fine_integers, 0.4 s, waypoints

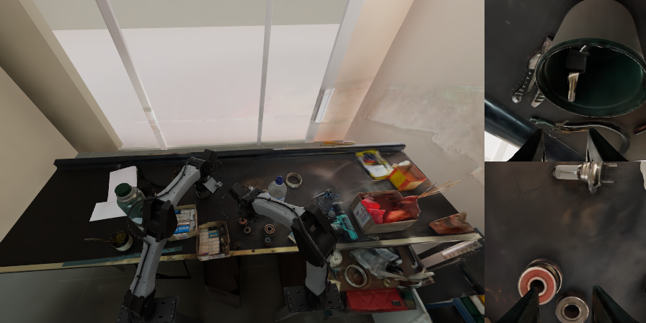R 326 -95 81, 29 -4 -96, -33 -94 -6, 34. L 521 145 112, 43 25 -87, -78 59 -22, 29. Camera -91 -37 907, 67 -4 -74, -7 -100 0
32571,-9470,8102,-30505,5278,-4665,3419,52124,14495,11162,-12369,23166,251,2899

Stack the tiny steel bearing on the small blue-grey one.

49159,-11816,8738,-30117,9547,-6030,3418,52135,14492,11191,-12364,23165,250,2976
